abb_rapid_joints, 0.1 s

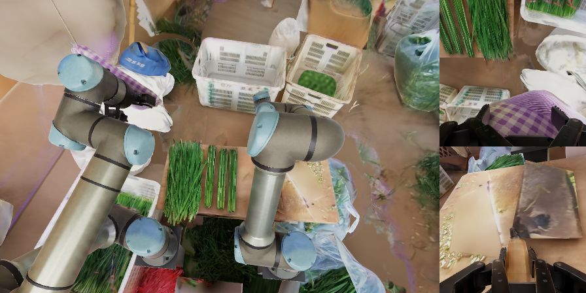R joints 88 -61 101 -95 -111 -1, 443 -233 35, -56 -33 -76, -19 94 -27, 33. L joints 73 -127 112 -104 -82 -15, 375 313 438, 51 0 -86, -1 100 0, 88. Camera -127 2 1028, 52 3 -85, 8 -100 1
T_ROB_R: MoveAbsJ [87.8,-60.9,100.6,-94.5,-111.5,-1.1], vmax, fine, tool0;
T_ROB_R: g_MoveTo 33.3;
T_ROB_L: MoveAbsJ [72.7,-127.0,111.5,-104.3,-81.9,-14.8], vmax, fine, tool0;
T_ROB_L: g_MoveTo 87.6;

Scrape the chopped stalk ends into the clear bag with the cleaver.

T_ROB_R: MoveAbsJ [85.2,-61.7,102.2,-97.7,-107.7,-7.7], vmax, fine, tool0;
T_ROB_R: g_MoveTo 0.3;
